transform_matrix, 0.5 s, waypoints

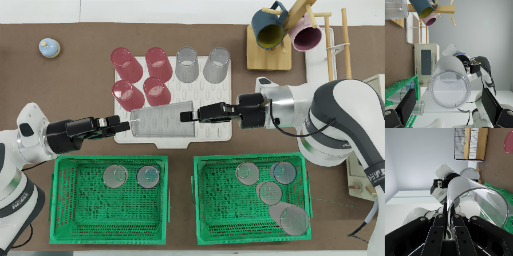R 535 -12 339, -8 99 -7, 1 -7 -100, 6. L 528 128 300, 22 -97 0, 0 0 100, 87. Camera 453 -16 879, 11 -2 -99, -1 -100 2
right matrix: 0.996 0.012 -0.083 0.535 0.084 -0.069 0.994 -0.012 0.006 -0.998 -0.070 0.339; gripper: 0.006
left matrix: 0.975 0.003 0.224 0.528 0.224 -0.002 -0.975 0.128 -0.002 1.000 -0.003 0.300; gripper: 0.087

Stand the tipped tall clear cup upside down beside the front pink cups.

right matrix: 0.997 0.006 -0.078 0.533 0.078 -0.075 0.994 -0.013 0.000 -0.997 -0.075 0.339; gripper: 0.000
left matrix: 0.977 -0.005 0.213 0.529 0.213 0.004 -0.977 0.128 0.004 1.000 0.005 0.302
